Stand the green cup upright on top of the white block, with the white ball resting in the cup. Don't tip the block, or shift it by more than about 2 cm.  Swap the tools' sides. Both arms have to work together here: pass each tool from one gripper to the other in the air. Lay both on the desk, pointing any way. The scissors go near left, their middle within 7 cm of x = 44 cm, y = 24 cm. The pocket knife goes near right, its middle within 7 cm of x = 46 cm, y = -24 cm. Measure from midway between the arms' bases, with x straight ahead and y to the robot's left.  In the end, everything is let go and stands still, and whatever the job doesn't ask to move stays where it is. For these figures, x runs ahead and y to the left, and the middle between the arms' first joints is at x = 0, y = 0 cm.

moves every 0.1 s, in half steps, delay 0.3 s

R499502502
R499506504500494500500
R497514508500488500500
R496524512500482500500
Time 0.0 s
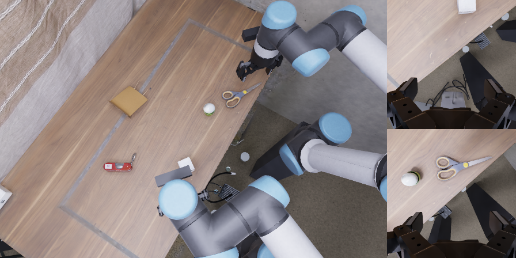C572 R554712365500600497596501529085 L493710258502600499594498533085

R494532515500476500500
R495540521500470500500
R494546523500466500500
R496554524500462500500
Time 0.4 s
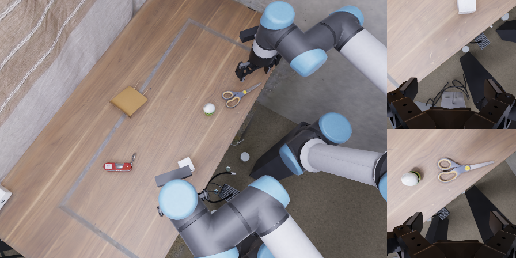C572 R553714368500600498592501538085 L493710258502600499594498533085

R496558524500458500500
R497562525500454500500
R499566526498452499500
R500568524498450499500
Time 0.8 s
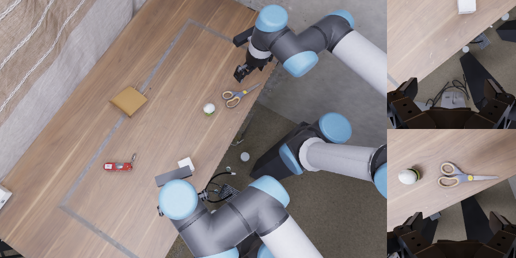C572 R551723372499600498580501559085 L493710258502600499594498533085

R501572523500448500500
R504572519500446500500
R505574518500444500500
R507572517500444500500
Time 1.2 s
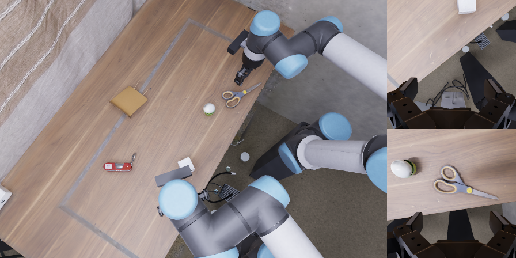C572 R550734377500600499557501582085 L493710258502600499594498533085

R510572514500444500500
R512570511498444499500
R512570508498446499500
R512566504500448500500
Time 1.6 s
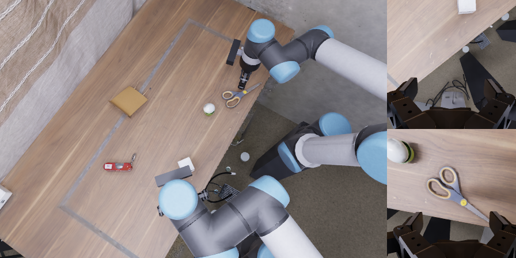C572 R551746381499600500525501597085 L493710258502600499594498533085

R513562502500450500500
R514558500500452500500
R516554499498454499500
R515550496499458497500
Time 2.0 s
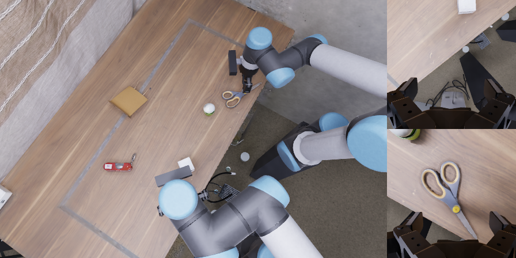C572 R552758382499600500490500600085 L493710258502600499594498533085

R513544495499462497500
R513540495500468500500
R512534494498472499500
R512528494498478499500
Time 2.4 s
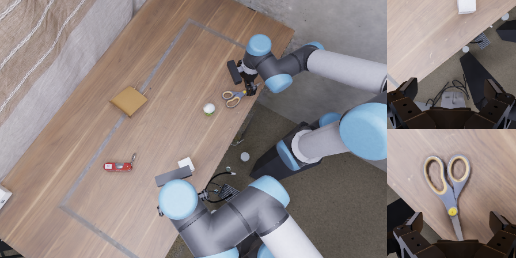C572 R554766383500600500463500593085 L493710258502600499594498533085

R509520494498484499500
R507514493500490500500
R505510493
R503508495
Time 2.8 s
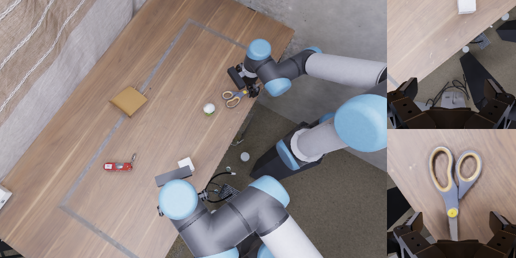C572 R556771382500600501450499586085 L493710258502600499594498533085

R503506495
R503504495
R503504495
R502502497
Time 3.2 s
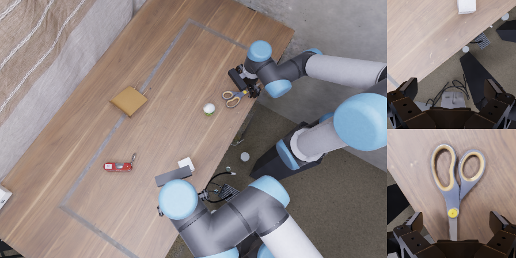C572 R556771382500600501448499585085 L493710258502600499594498533085

hold
hold
hold
R500512500498500499462
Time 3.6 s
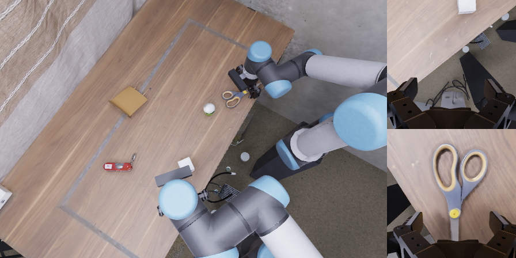C572 R556772382500600500448500585085 L493710258502600499594498533085

R500524500498500499462
R501534503500500500462
R501532503500500500478
R502530501500500500494
R500526500
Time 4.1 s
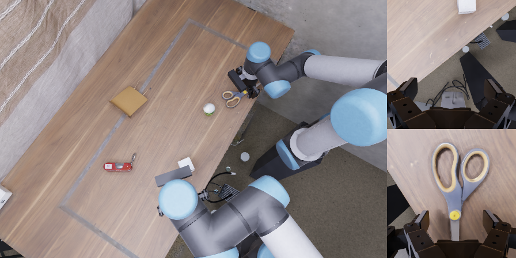C572 R556775382500600500448500585053 L493710258502600499594498533085

R500518500
R500512500
R500510500
R500508500500500500478
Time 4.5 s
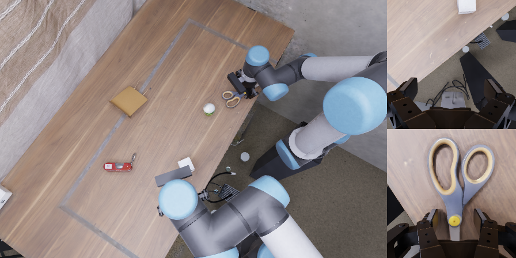C572 R557780382500600500448500585047 L493710258502600499594498533085

R500502500500500500478
R501498498500500500462
R500498500500500500477
R500498500500500500479
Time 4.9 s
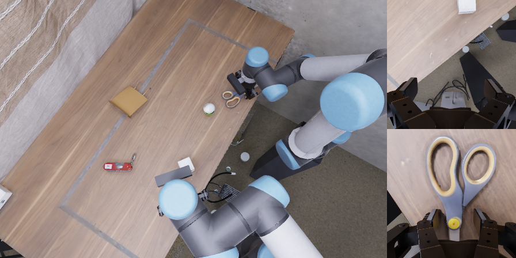C572 R557781382500600500448500585031 L493710258502600499594498533085

R500496500500500500480
R499496502500500500475
R499498502500500500475
R498498503500500500475
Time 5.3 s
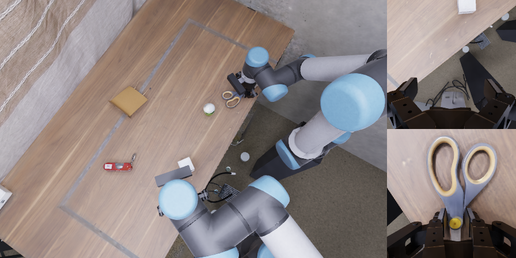C572 R557781382500600500448500585025 L493710258502600499594498533085

hold
hold
hold
hold
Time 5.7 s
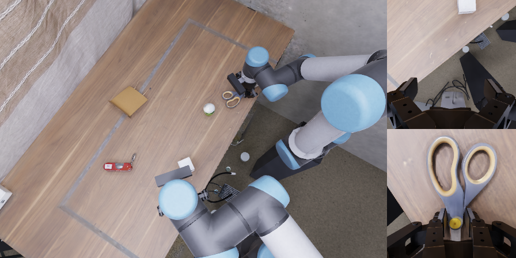C572 R557780382500600500448501585025 L493710258502600499594498533085

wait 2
R500488500
R500476500
R500466500
R500466500
R500466500
R499474502
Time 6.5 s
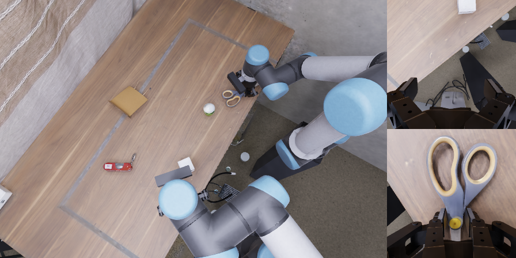C572 R557777382501600499448501585025 L493710258502600499594498533085

R499486502
R499496502
hold
hold
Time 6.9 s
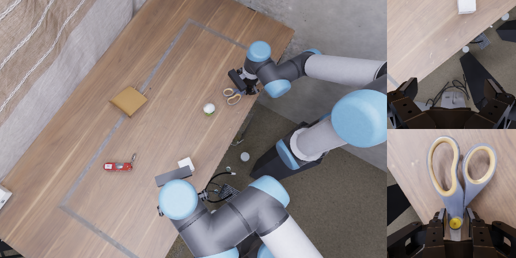C572 R557773382501600499448501585025 L493710258502600499594498533085

R498498499
R496496499502504501490
R493494500502508501490
R488492499502512501490
R485490497500516500490
R480486494500520500490
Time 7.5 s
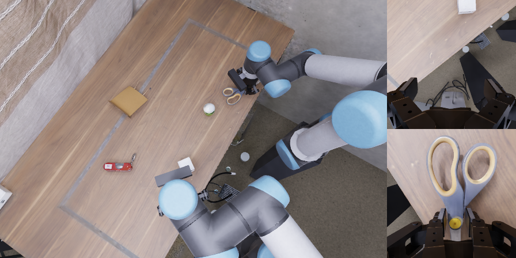C572 R556772382500600500450500586025 L493710258502600499594498533085

R477484494500524500490
R474482492500528500490
R471482492500530500490
R470480491500532500490
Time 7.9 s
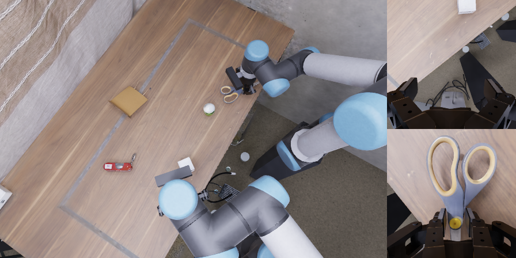C572 R553770381500600500461500592025 L493710258502600499594498533085

R468478490500534500490
R466476486500538500490
R463474484500540500490
R462472481500542500490
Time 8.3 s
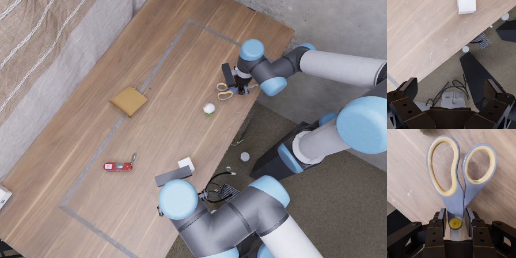C572 R548766380500600500480500598025 L493710258502600499594498533085

R462470481500544500490
R462470478500544500490
R460468477500544500490
R459468474500546500490
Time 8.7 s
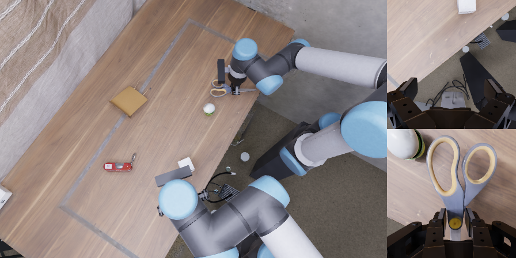C572 R541762377500600500507500600025 L493710258502600499594498533085

R461468473500546500490
R462468471500546500490
R463466469500546500490
R462466467500546500490
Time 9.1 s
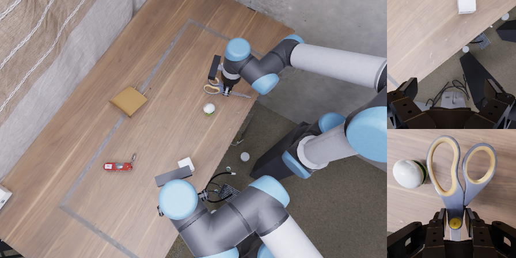C572 R534756373500600500536500593025 L493710258502600499594498533085

R462466467500544500490
R465466466500544500490
R468468466500542500490
R471470465500542500490
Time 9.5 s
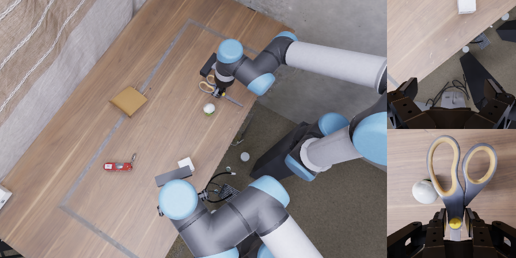C572 R527750367500600500562500579025 L493710258502600499594498533085

R472470466502538501490
R474470467500538500490
R476472469500534500490
R477474470500532500490
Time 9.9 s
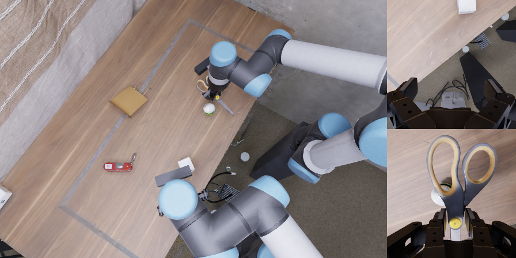C572 R521744361500600500581500559025 L493710258502600499594498533085

R481478472500530500490
R484480474500526500490
R487482476500522500490
R489484480500518500490
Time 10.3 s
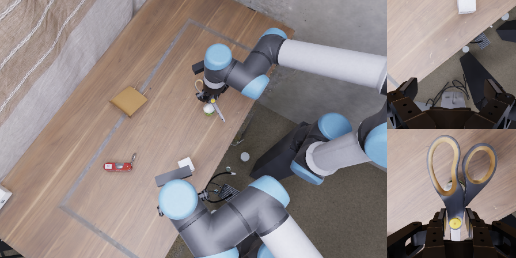C572 R517739356500600500591500541025 L493710258502600499594498533085

R491486484500516500490
R494490488500512500490
R495494489500506500490
R498496496
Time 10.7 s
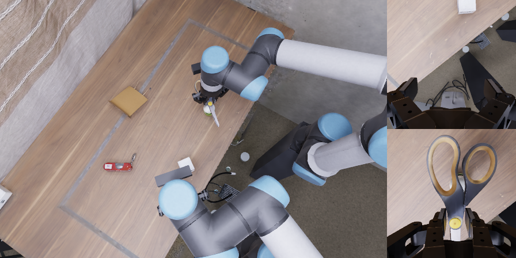C572 R515736353500600500596500528025 L493710258502600499594498533085

hold
hold
hold
hold
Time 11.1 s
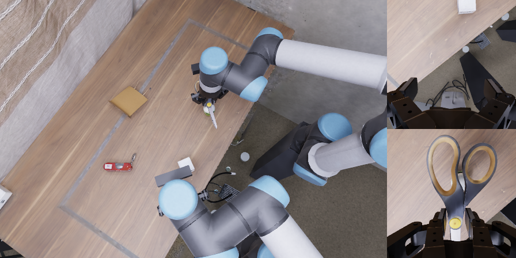C572 R515736352501600500597499526025 L493710258502600499594498533085

L498502506
L494508523502500504500
L490516549507502507500
L486524576511504512500
L487530600515504513500
L491534618517504514500
L500538634521504515500
L511540642523504516500
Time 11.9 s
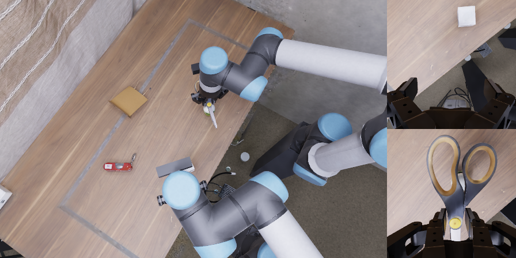C572 R515736352501600500597499526025 L491713270496600505595502531085

L522540647526504515500
L536536644528504512500
L549534641530506509500
L560530631531506507500
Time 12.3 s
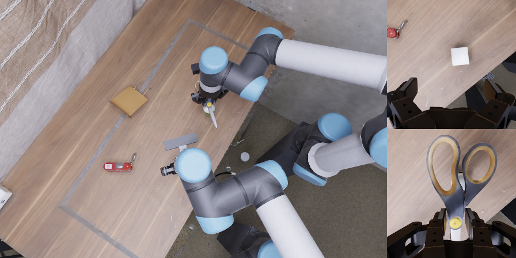C572 R515736352501600500597499526025 L492721295487597520595507530085

L569528621530504506500
L574522604529504503500
L572518589527504499500
L568514571524504500500
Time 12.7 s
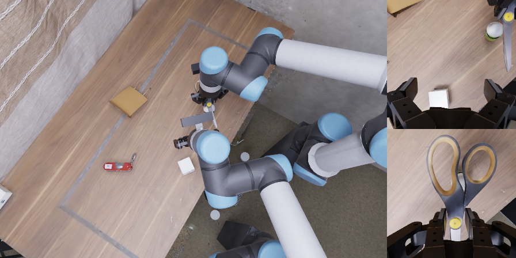C572 R515736352500600500597500526025 L503726320483590539596506528085

L559510555518504498500
L546506539514502497500
L527504524508502498500
L512502511
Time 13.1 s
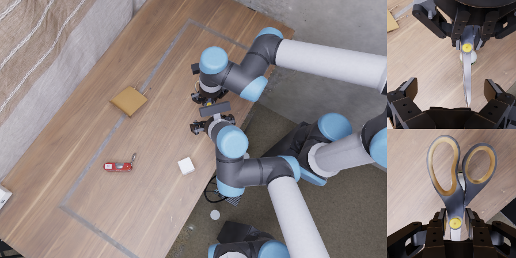C572 R515736352500600500597500526025 L515729334484583553596502526085

L502502504
hold
hold
hold
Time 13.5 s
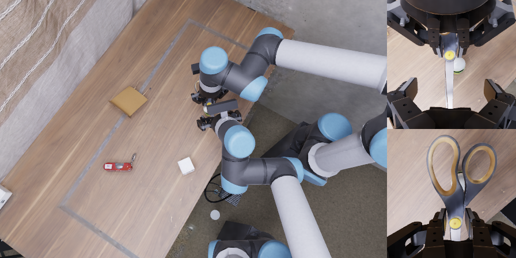C572 R515736352500600500597500526025 L518730336485581556597500526085

hold
L498508506501500498460
L495518511501500498460
L491526513500500500460
L492520509500500500472
L494516508500500500488
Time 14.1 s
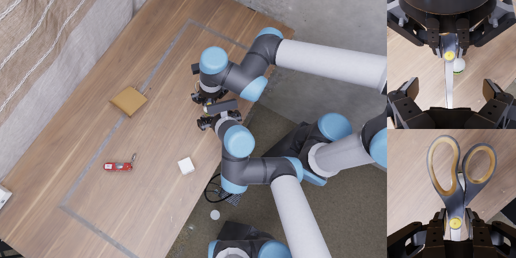C572 R515736352500600500597500526025 L518731337485581557597500525066

L496516509
L496516509
L496512509
L495508507
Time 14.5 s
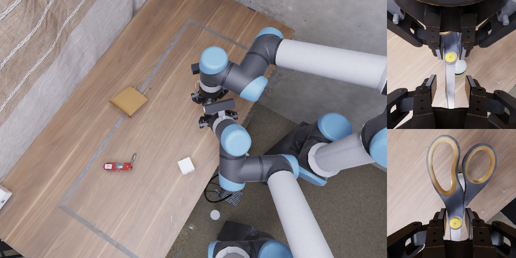C572 R515736352500600500597500526025 L517735339485581557597500525038

L498506506
L498502503
hold
hold
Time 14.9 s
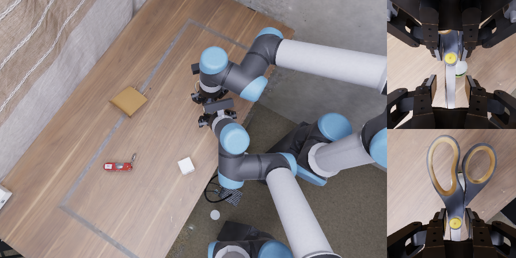C572 R515736352500600500597500526025 L517737340485581557597500525038

hold
L499498502500500500462
L499500502500500500462
L499500502500500500465
L500500500500500500481
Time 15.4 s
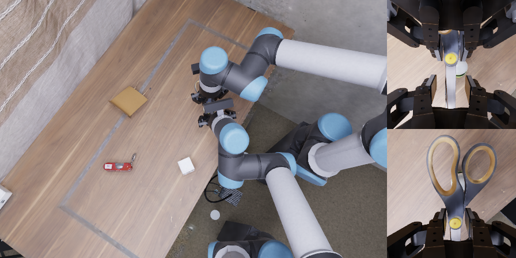C572 R515736352500600500597500526024 L516737341485581557597500525035

L500500500500500500486
L500500500500500500486
L500500500500500500486
hold
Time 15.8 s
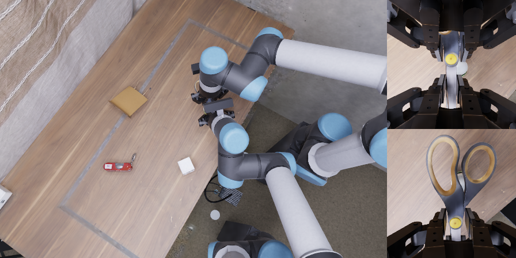C572 R515736352500600500597500526024 L516737341485581557597500525014

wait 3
R499500497500500500522
R499500497500500500522
R500500500500500500522
R500500500500500500516
hold
hold
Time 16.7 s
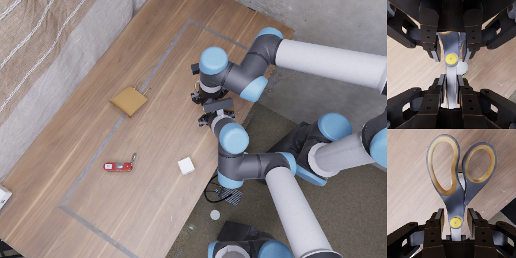C572 R515736351500600500597500526044 L516737341485581557597500525014

hold
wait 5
R501494503500500500538
R499488504500500500538
R499484504500500500537
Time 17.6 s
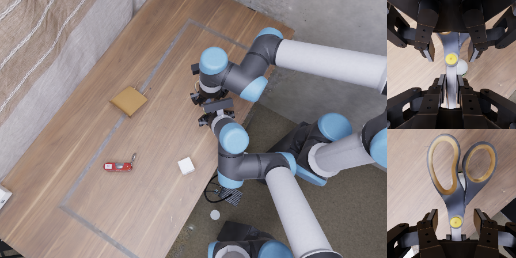C572 R515736351500600500597500526047 L516737341485581557597500525014

R499486504500500500525
R499488504500500500512
R499488504
R499490504
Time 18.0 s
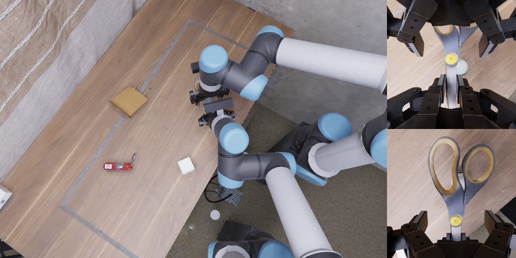C572 R515733352500600500597500526084 L516737341485581557597500525014

R499490504
R499492504
R501492503
R501492503
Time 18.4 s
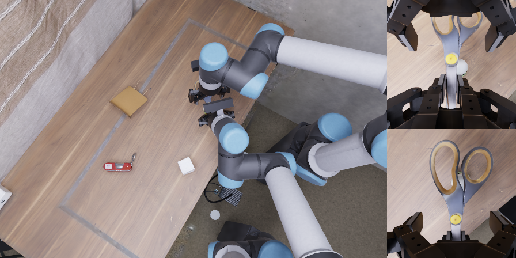C572 R514732352501600500597499526085 L516737341485581557597500525014

R501492503
R499494504
R499494504
R499494504
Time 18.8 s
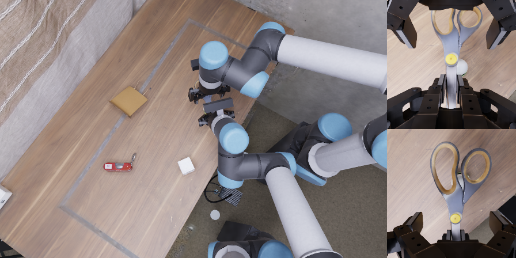C572 R514730352501600500597499526085 L516737341485581557597500525014

R501494503
R501496503
R501494503
R499494504
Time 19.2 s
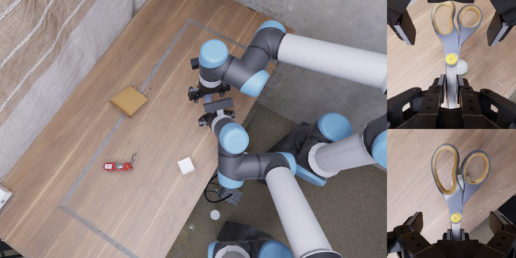C572 R514729353500600500597500526085 L516737341485581557597500525014

R499494504
R499496504
R501496503
hold
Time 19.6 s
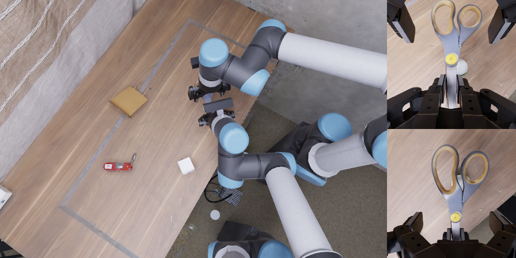C572 R514728353500600500597500526085 L516737341485581557597500525014

hold
hold
hold
hold
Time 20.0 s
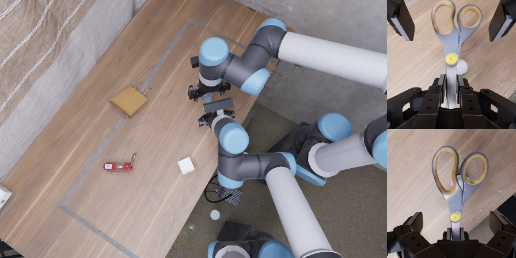C572 R514728353500600500597500526085 L516737341485581557597500525014

L491506492500494500490
L467524467497480498490
L431550431493460495490
L400572392492442494490
L383586356493428495490
L380590329493420495490
L387586312495416497490
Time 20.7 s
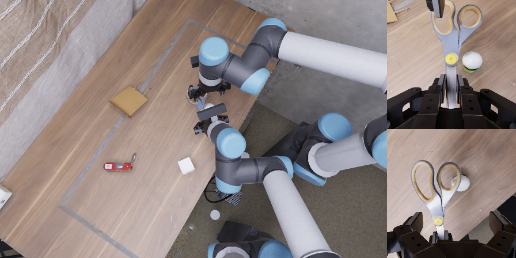C572 R514728353500600500597500526085 L506745330476583550589499545014

L400578304498418499490
L419566308501424503490
L440552327499434504490
L461536363499448504490
